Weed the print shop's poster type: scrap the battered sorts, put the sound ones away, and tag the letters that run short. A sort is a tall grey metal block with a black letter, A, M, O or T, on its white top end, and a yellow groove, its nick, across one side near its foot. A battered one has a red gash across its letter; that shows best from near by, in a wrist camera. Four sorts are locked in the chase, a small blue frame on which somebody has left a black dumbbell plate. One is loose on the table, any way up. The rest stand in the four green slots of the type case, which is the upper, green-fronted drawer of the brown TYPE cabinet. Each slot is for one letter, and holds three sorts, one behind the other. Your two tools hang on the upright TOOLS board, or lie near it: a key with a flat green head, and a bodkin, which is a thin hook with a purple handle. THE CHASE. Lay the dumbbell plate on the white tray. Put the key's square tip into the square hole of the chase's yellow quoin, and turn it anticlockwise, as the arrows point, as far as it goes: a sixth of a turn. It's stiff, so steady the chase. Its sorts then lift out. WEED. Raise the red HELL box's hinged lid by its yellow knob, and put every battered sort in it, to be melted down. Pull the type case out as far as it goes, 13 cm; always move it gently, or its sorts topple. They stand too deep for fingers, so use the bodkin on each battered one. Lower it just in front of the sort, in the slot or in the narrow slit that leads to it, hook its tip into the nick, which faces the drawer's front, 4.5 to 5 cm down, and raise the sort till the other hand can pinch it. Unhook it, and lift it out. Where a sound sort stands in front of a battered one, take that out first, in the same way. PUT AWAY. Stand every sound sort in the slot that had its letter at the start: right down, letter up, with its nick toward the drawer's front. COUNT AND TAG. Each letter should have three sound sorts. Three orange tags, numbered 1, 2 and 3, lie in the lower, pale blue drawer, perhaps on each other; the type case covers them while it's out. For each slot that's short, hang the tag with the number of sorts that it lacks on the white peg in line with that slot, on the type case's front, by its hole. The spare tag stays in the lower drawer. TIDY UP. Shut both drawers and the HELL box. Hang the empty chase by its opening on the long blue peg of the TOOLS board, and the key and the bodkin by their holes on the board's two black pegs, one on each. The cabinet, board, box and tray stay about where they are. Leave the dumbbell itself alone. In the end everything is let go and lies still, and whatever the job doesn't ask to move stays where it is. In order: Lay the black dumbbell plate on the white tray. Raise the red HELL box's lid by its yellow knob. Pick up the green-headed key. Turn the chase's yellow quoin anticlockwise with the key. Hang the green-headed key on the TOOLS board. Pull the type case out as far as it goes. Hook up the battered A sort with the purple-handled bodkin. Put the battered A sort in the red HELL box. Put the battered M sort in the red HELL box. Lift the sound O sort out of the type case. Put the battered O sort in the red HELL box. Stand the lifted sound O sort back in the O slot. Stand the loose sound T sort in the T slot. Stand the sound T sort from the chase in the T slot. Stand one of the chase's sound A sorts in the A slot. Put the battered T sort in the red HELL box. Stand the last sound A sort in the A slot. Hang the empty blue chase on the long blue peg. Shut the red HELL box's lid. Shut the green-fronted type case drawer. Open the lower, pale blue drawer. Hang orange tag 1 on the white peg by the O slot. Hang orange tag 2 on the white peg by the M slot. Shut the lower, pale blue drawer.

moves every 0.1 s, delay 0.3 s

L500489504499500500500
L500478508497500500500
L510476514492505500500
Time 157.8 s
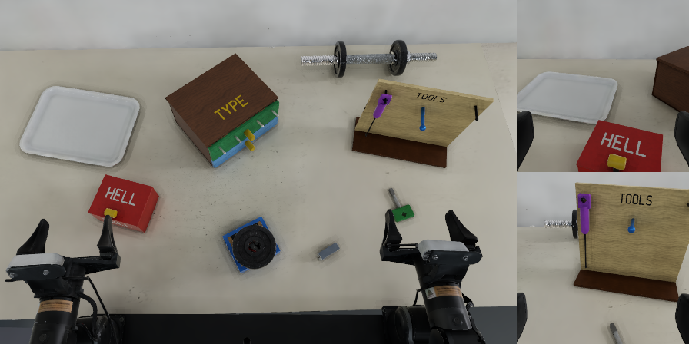C568 R580670302500526596600498501105 L427666298492523597600503508104

L519480517488510500500
L529492517485515501500
L535500516483517501500
L538505514483517502500
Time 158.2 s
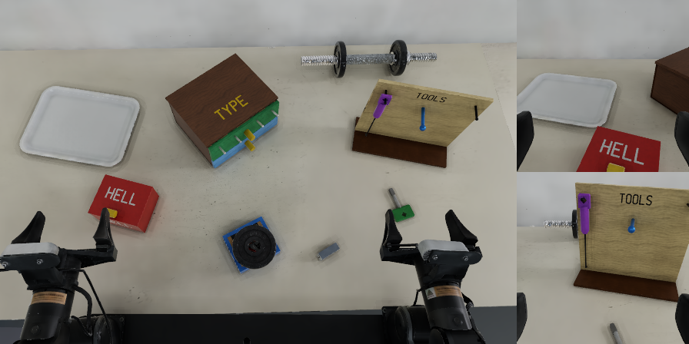C568 R580670302500526596600498501105 L430659302497532595600504501104

L540507513483516503500
L541508511484516504500
L541509510484515505500
L541511508485515506500
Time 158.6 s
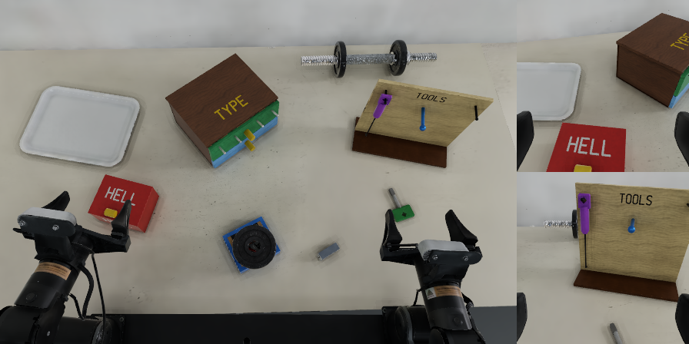C568 R580670302500526596600498501105 L441661306514548587598503482104

L542512506485515506500
L530509504490510504500
L531510501490511504500
L535513500489512505500
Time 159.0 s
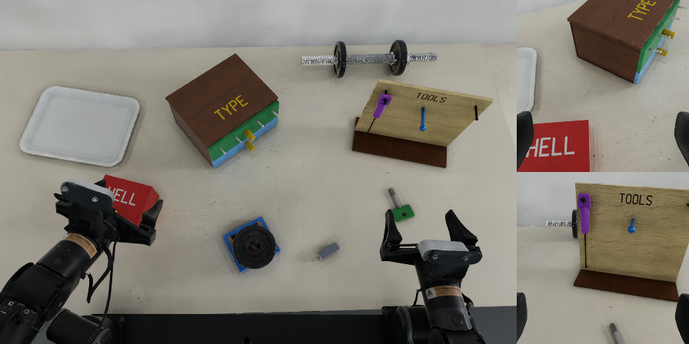C568 R580670302500526596600498501105 L455665309526565571592505462104

L530511499490510505500
L532512497490511505500
L536515494490512506500
L534514494491512505500
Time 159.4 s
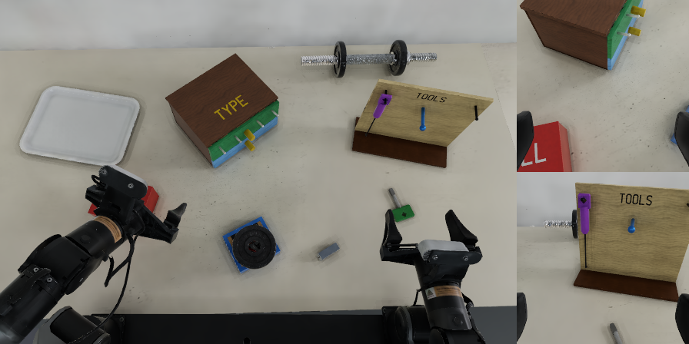C568 R580670302500526596600498501105 L465669309530574560587505451104

L535516491491512505500
L536518489490512506500
L533517489491511506500
L533518487491511507500
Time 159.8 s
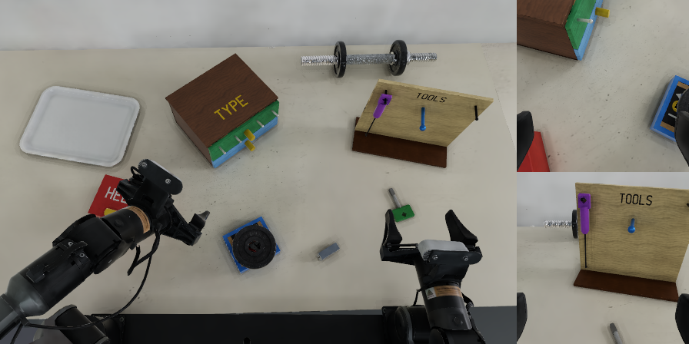C568 R580670302500526596600498501105 L476675307532582547579504439104

L534520484491512507500
L532520484491512507500
L531521481491512507500
L530522479492511508500
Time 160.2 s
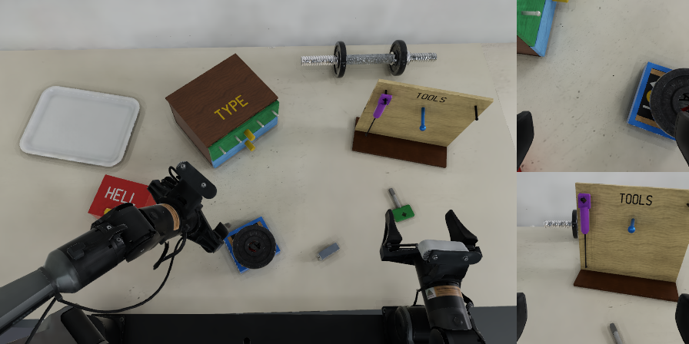C568 R580670302500526596600498501105 L485680304531588536571504430104

L528521479493511508500
L520515485495507505500
L515512487495506504500
L514512488495505504500
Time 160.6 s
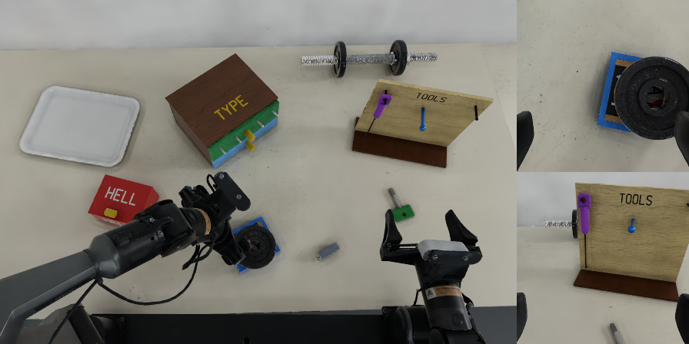C568 R580670302500526596600498501105 L495688298527593523560503420104

L514512487496505504500
L512510488496505503500
L510508490497504503500
L507506492498503502500
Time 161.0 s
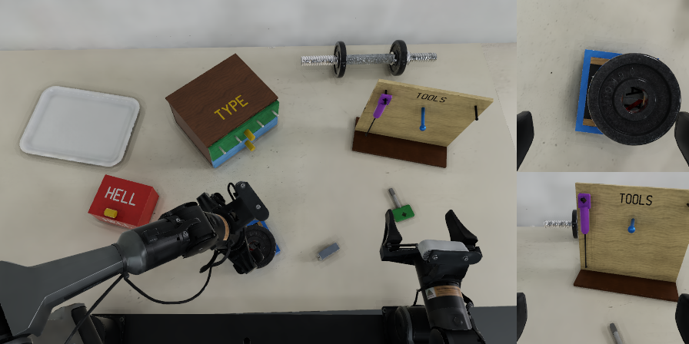C568 R580670302500526596600498501105 L499691295524595519556502417104

L507506492498502502500
L506506493498502502500
L507506493498502502500
L507506493498503502500
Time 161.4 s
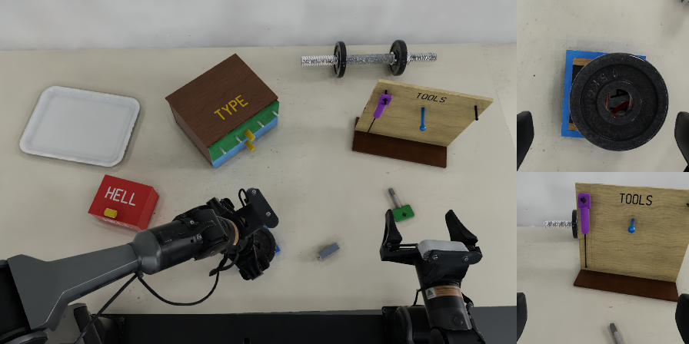C568 R580670302500526596600498501105 L501693293523596516553501415104

L505505493498502502500
L504503495
L503502496
L502501497
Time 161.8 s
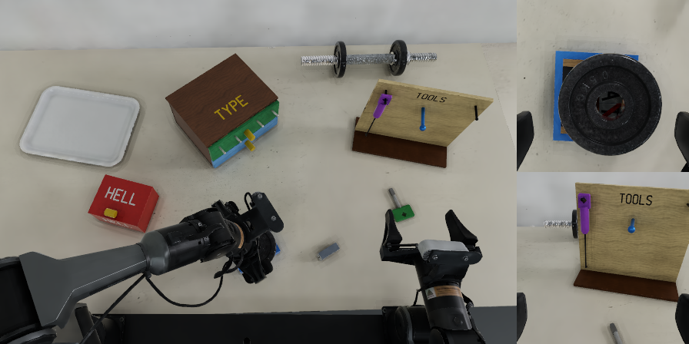C568 R580670302500526596600498501105 L503695291521597514551501414104

L502501497
L502501497
L502501497
L501501498
hold
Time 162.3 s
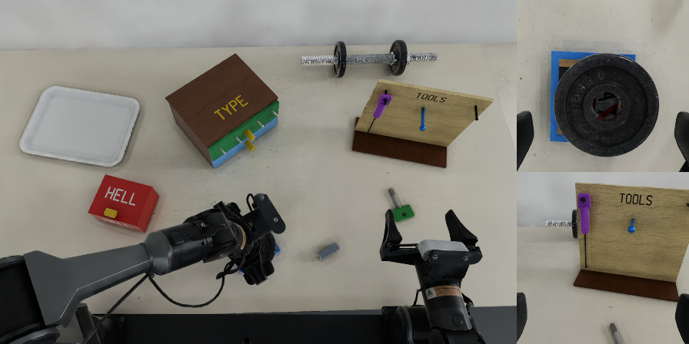C568 R580670302500526596600498501105 L503695291521597513550501414104

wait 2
L501507502
L502515505
L504520506
L504522506
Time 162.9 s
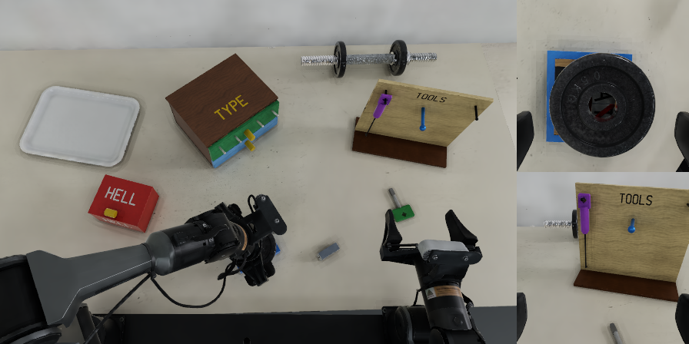C568 R580670302500526596600498501105 L503696290520597513550501414104

L502518504
L501514504
L500508503
L499504503
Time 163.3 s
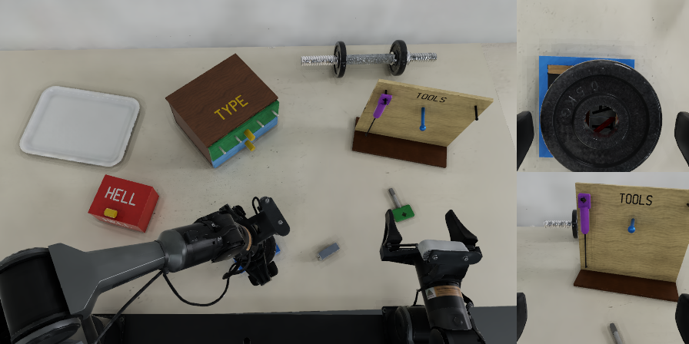C568 R580670302500526596600498501105 L505702291520597512550500413104

L498502502
L498502502
L497502502500499500478
L497502502500499500478
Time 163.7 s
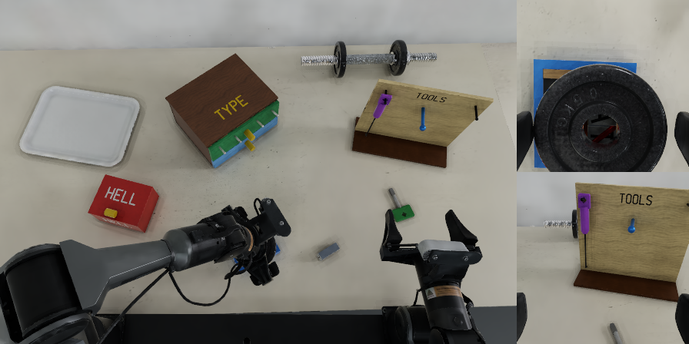C568 R580670302500526596600498501105 L506703291521597512550500413104

L498502501500499500489
L498502501500500500489
L498502501500500500489
L498493501
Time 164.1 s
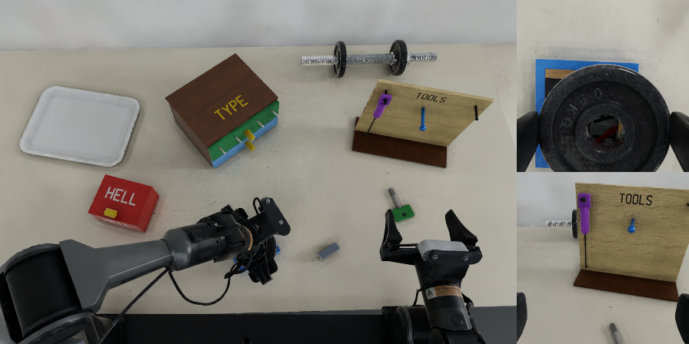C568 R580670302500526596600498501105 L506703292521597512550500414094

L498484501
L498474500
L499464500
L505461502
L511461505502500495490
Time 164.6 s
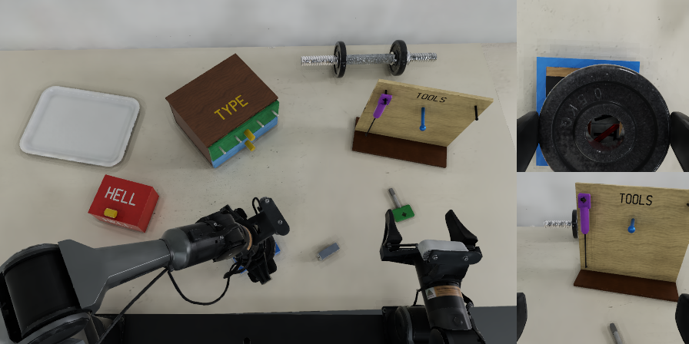C568 R580670302500526596600498501105 L504703291518598511550500414094

L512469505503500494490
L510476504502500494490
L510480504502500495490
L510481504502500495490
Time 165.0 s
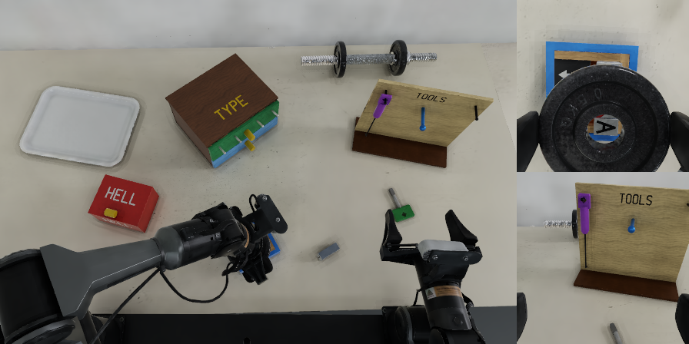C568 R580670302500526596600498501105 L502697291516598510551501414094

L510481504503500495490
L510481504503500495490
L509484503502500495490
L506490502501500497490
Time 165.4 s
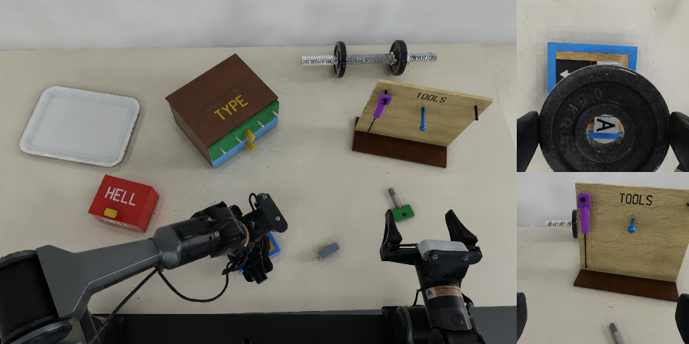C568 R580670302500526596600498501105 L503695291517598510551500414094

L502496501
hold
hold
hold
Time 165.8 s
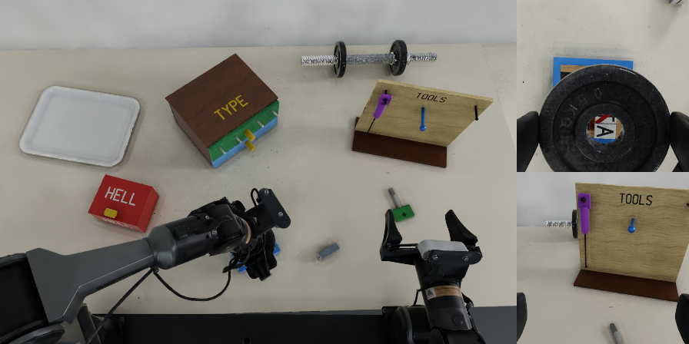C568 R580670302500526596600498501105 L505692292520597512551500414094

hold
R500489504499500500500 L500487500
R499478508497500501500 L500475500
R495477510495499506500 L489473508500496500490
R491480511494498510500 L478476516500492501490
R489488509493498512500 L474485518499491502490
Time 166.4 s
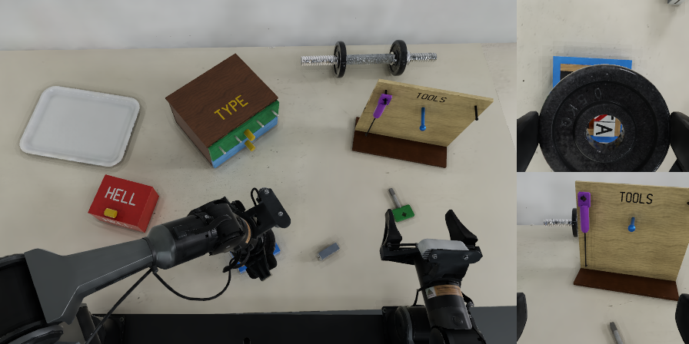C568 R580668303500529596600498501105 L504688292520597512551500414094

R488496507492498513500 L469494520499489503490
R487500506491498514500 L467499523499487502490
R486502506490499515500 L465501524499486502490
R485502506490499515500 L463504524498485503490
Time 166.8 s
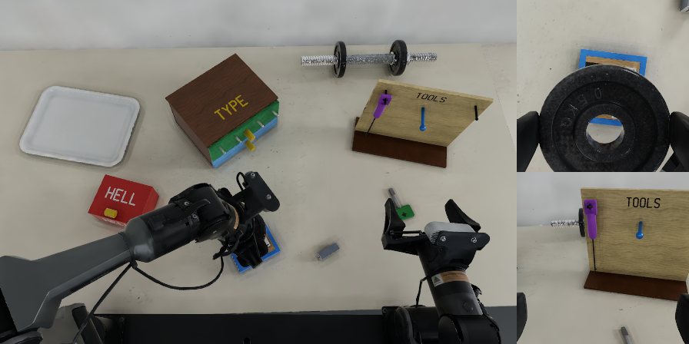C568 R577665305494536593600509502105 L496682298518597514560500420094

R484502506490499515500 L462505523498485503490
R483502506490499514500 L462505523498485502490
R482503505489500514500 L462505523498484502490
R482503505488501514500 L462504523498484502490
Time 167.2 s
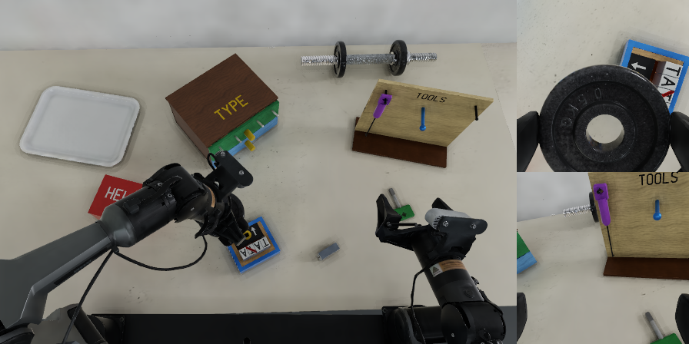C568 R572666307487546588597524502105 L484682307514598516574500432094

R483503505488501513500 L464504521498485502490
R483504505488502512500 L463504521498485502490
R483505505487502511500 L463504522497484502490
R483505505487502510500 L464504523497484501490
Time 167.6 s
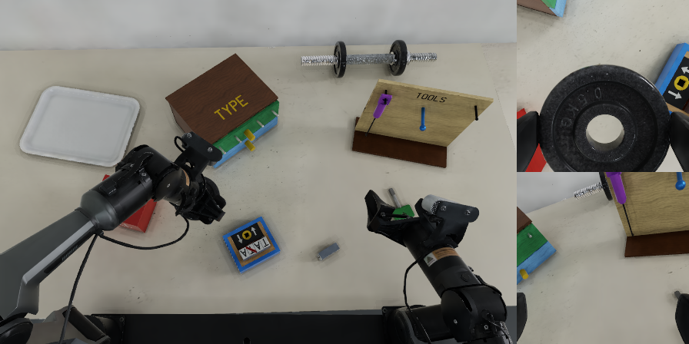C568 R566668308479555581592540497105 L472682315510598517585501447094

R483505504487502509500 L465505524498485501490
R482506503487502509500 L465505525498485501490
R482506503487503509500 L465505524498485501490
R481507503486503509500 L465505525498486501490
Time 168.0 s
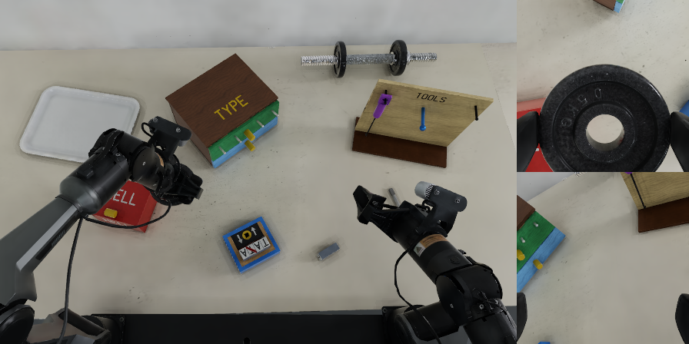C568 R560670308474564572586549488105 L460682322506598518593500463094

R480507502486504508500 L464505525498486501490
R479508502486503508500 L465506524498486501490
R478509501485505508500 L464506524498487500490
R479510500485504506500 L464505524498487500490
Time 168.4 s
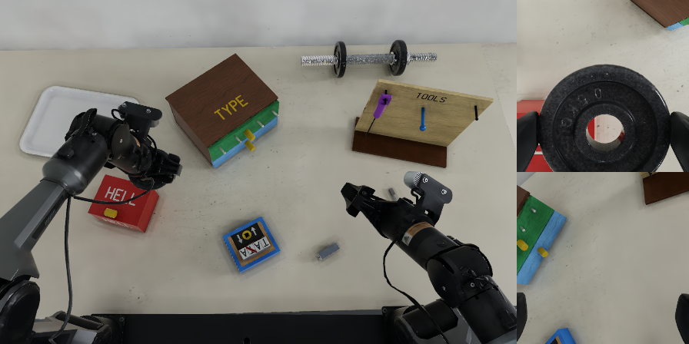C568 R554672308470572563581554477105 L448682331503598518598501480094

R478509499484505507500 L464505524498488500490
R478510498484505506500 L465505524499488500490
R476511497484505505500 L465505524499489500490
R475512496484506505500 L465504524499489500490
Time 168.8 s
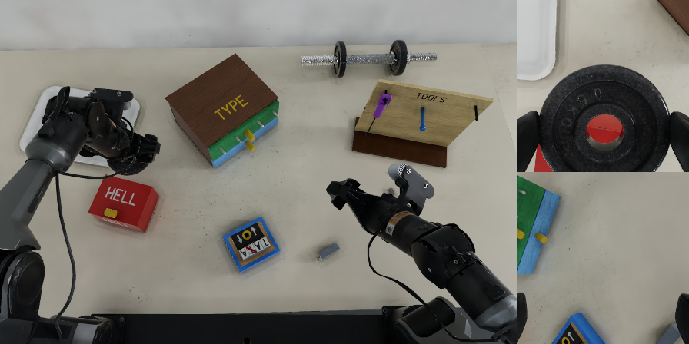C568 R548675308468578553577554466105 L437682338501598518600501493094

R476513495484507504500 L464504524500490500490
R476513494484507503500 L464504524501490500490
R476514493484507502500 L465504524501491500490
R475515491484508501500 L465505524501491500490
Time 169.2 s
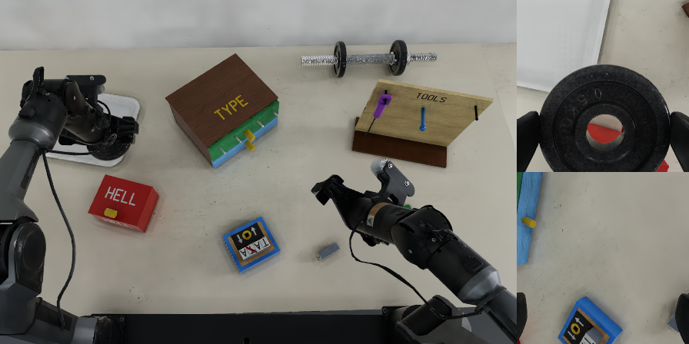C568 R540680307468586539571549450105 L424682347498598519600501507094

R475517490484508500500 L465506525501492500490
R475517490484508499500 L466507524502492500490
R474518490484508498500 L472518522501494500490
R472520490484509497500 L477529521501495500490
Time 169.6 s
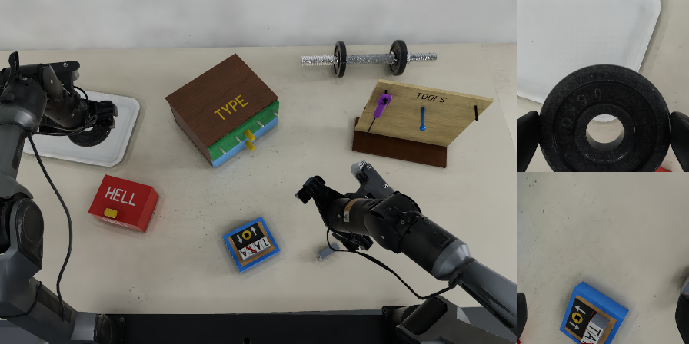C568 R532685304471592526567539437105 L412683356496598522598500518094

R472520490484509497500 L482533520501497500490
R470522491484509496500 L489537518
R467523491484509495500 L493537516
R468522491486508495500 L496534514
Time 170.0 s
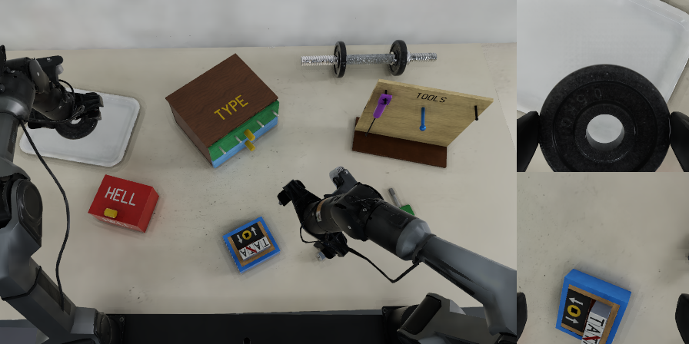C568 R523692301476596513562526426105 L404692361495598521597500523094

R470521491487508495500 L497531510
R474519492489508496500 L498528506
R477517493491507496500 L499524503
R484512494493506497500 L500518502
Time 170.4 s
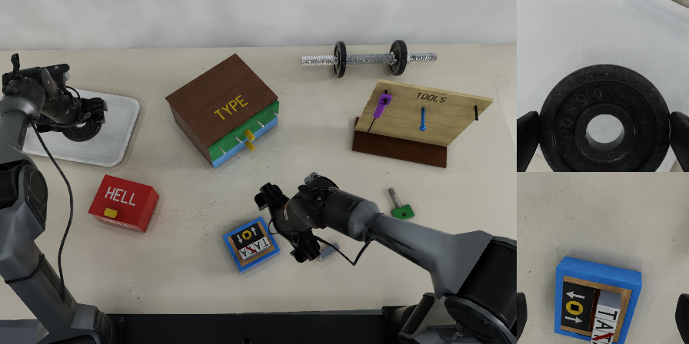C568 R513699299482598502557512418105 L403703365495597522597500523094

R489509494495504497500 L500517501
R491506495496504498500 L500516501
R492506495496503498500 L500516500
R493505496496503498500 L500516500
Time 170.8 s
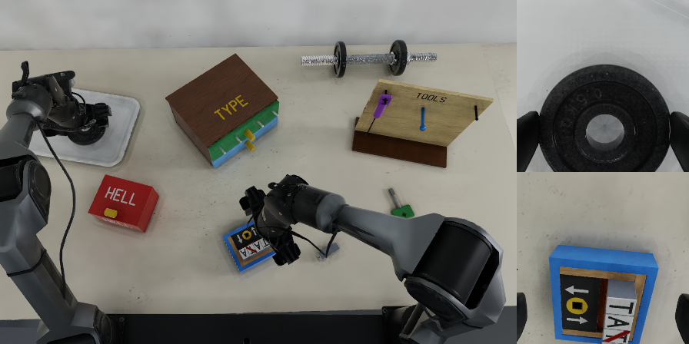C568 R508703298485599498552506415105 L403708365495597522597500523094

R494505496497502498500 L500514499
R496503496497502498500 L501513500
R498502496498501499500 L501513500
R499501496 L500513500
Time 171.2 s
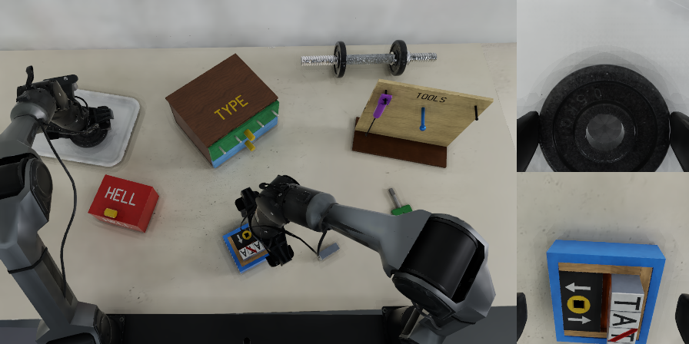C568 R506705297486599496550504413105 L402712365495597522597500523094

R500501497 L501510499
R500501497 L501508499
R500501497 L501505499
R500501497 L501504499
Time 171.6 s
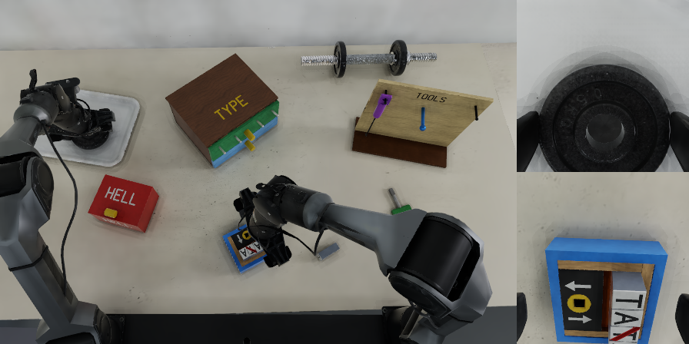C568 R506705297486599496550504413105 L402714365494597522597500523094

R500501498 L501504499
L501504499
L501504499
L501503499
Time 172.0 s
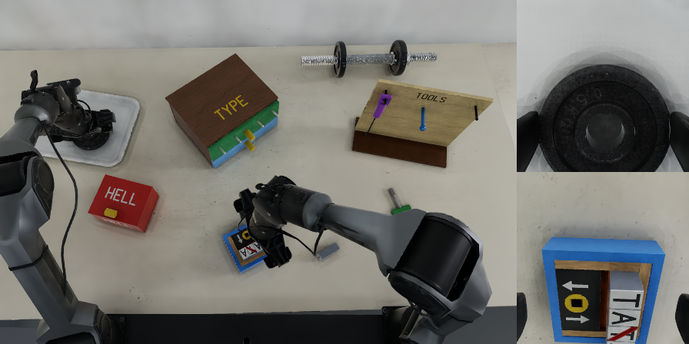C568 R506705297487599495550502413105 L402714365494597522597500523094

L500503499
L500503498
L500503498
L500502499
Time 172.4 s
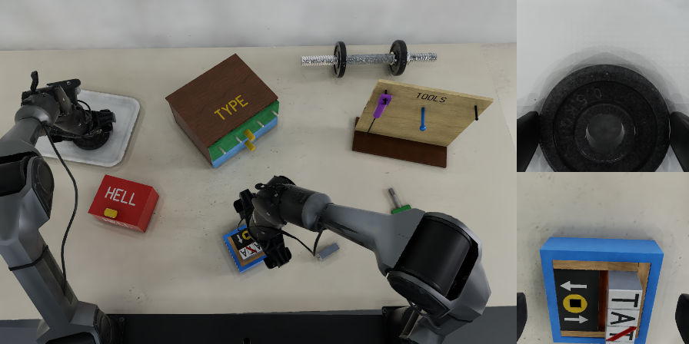C568 R506705297487599495549502413105 L402714366494597523597500523094

L500502499
L500502499
L500502499
L500502499
L500502499
L500502499
R498508500 L501502499500500500514
R497516500499501500500 L500502499500500500511
R495522500 L500501499500500500508
R495524500500502501500 L501502497
R496520500 L502492493
R498516499 L502481490
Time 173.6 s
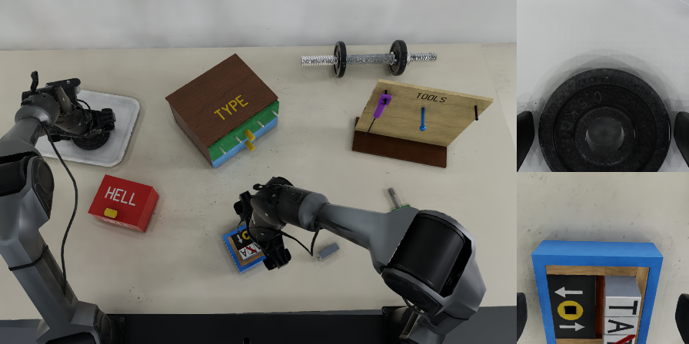C568 R505709296488599493548500413105 L402714367494597524597500523103

R500510499 L504470484498501499500
R501506499 L506464478498502499500
R502504500 L506472480497503499500
R502504499 L508475476497504499500
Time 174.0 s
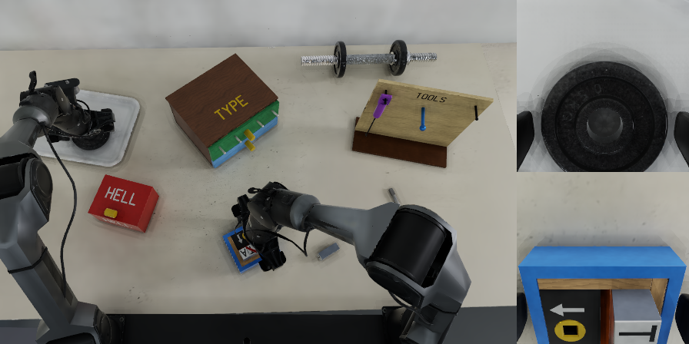C568 R504714296487599493547500412105 L403708364494597524597500522103

R502503499 L510476471497506498500
L512474467497507498500
R501500500500500500471 L514476464497508497480
R500500500500500500471 L514480461497508497480
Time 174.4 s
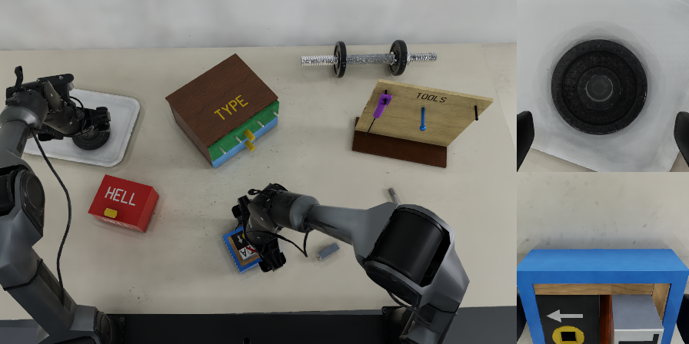C568 R504715296487599494547500412105 L406699356497597523599499517103

R500500500500500500485 L514484460498508497490
R500500500500500499489 L515487459498508498475
R500500500500500499489 L515488459499509498476
R500500500500500500489 L516490459500509498489
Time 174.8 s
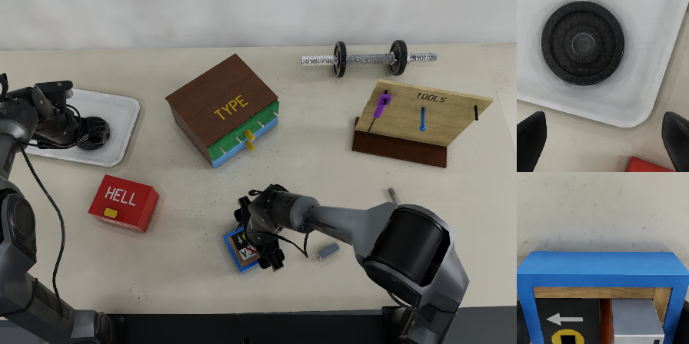C568 R504715296487599494547501412088 L411692346501598522600497508084

L516490458501509498478
L516490459502509498479
L516490460503509498490
R500499501500495500490 L516493461505509499500
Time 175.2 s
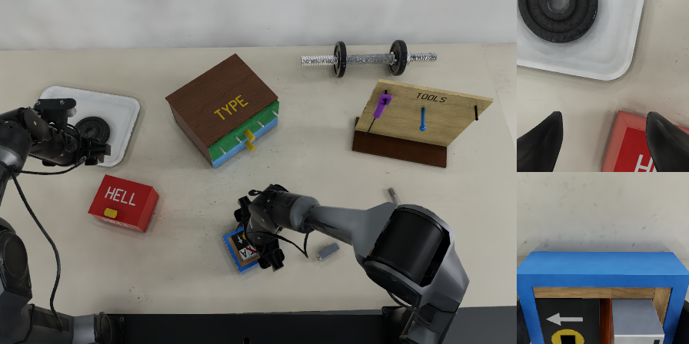C568 R504715296487599494547501412088 L417688333505597522600495498050

R500499502500491500490 L516497461507509500500
R500499503500488500490 L515499463508509500500
R500499503501483500490 L514506465509508500500
R499499503501480500490 L513512467510508501500
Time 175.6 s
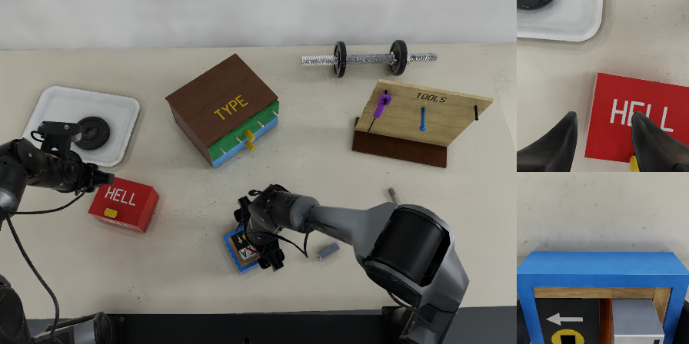C568 R504715296487599493551501414088 L423686317509596527599495485040

R499499503501484500490 L509511478508505501500
R499499503500483500490 L507508485506504501500
R499499503500480500490 L506506489506503501500
R499499502501476500490 L504504492504502501500
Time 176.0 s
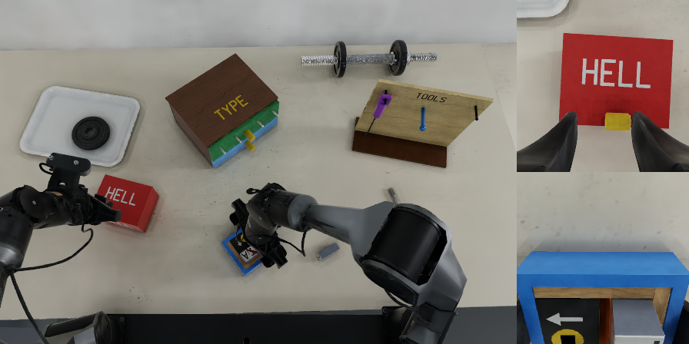C568 R504715295488599491566501425088 L428689307510593535597498476040

R498499501501475500490 L503502496
R497498502501475500490
R498498503501475500490
R498499503501474500490
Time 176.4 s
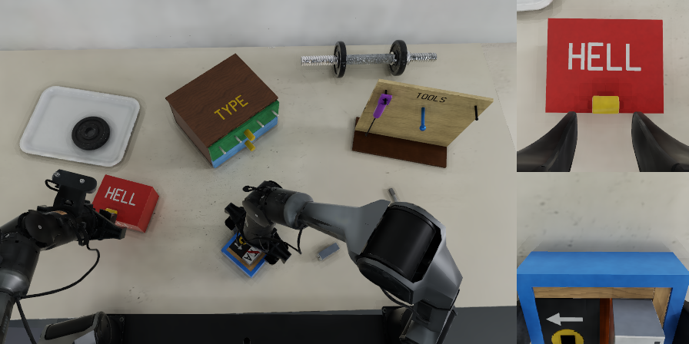C568 R504715295491599488580501440088 L429690305510592539597500474040

R498499503501474500490
R498499503501474500490
R497499502502474500490
R497499502502473500490
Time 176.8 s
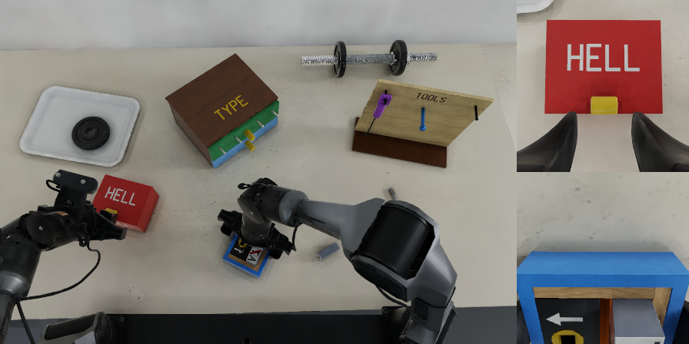C568 R503715294494599486594501466088 L429690305510591539596501474040

R497499502502473500490
R497498503501474500490
R497498503501474500490
R497498502501474501490
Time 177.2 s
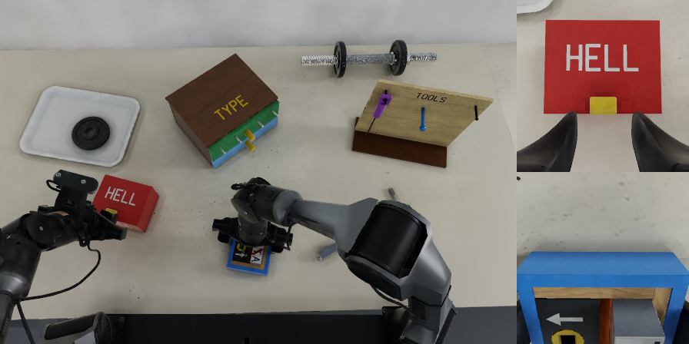C568 R503715294498599485600501493088 L429690305510591539597500474040

R497498502502474501490
R497499502502474500490
R496499502502474500490
R497498502502474500490
